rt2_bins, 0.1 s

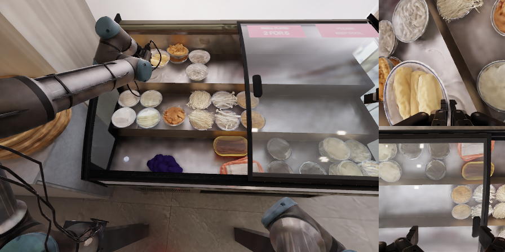R 373 -467 492, 47 2 -89, 0 100 2, 88. L 806 231 229, 43 -22 -88, -78 39 -48, 7. Camera 115 -20 798, 49 4 -87, 4 -100 -2

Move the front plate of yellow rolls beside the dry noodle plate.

0 128 128 128 128 128 128 0 128 132 125 128 128 128 255
